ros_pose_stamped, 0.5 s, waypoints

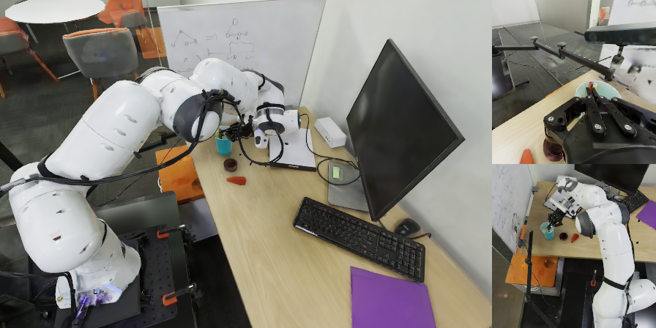R 445 441 130, -72 52 -45, 59 81 -1, 7. Camera 265 -341 821, 24 62 -74, 95 -31 4
pose: {position: {x: 0.4446, y: 0.4414, z: 0.1303}, orientation: {x: -0.266, y: -0.808, z: -0.159, w: 0.501}}
gripper: {position: 0.0066}

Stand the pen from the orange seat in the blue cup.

pose: {position: {x: 0.4470, y: 0.4412, z: 0.1248}, orientation: {x: -0.260, y: -0.812, z: -0.156, w: 0.498}}
gripper: {position: 0.0000}
